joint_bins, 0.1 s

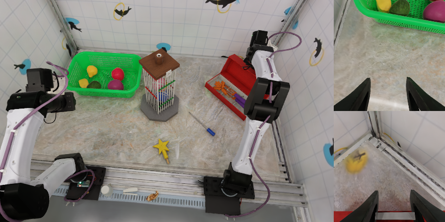R joints -8 131 119 -41 25 29, 564 -463 150, 47 -50 -73, -72 -69 1, 36. L joints 11 53 54 -58 -1 0, 231 356 199, 55 12 -83, 21 -98 0, 40. Camera -156 -47 829, 52 2 -85, 8 -100 2

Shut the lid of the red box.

130 121 120 128 130 130 91 128 128 128 128 128 128 106
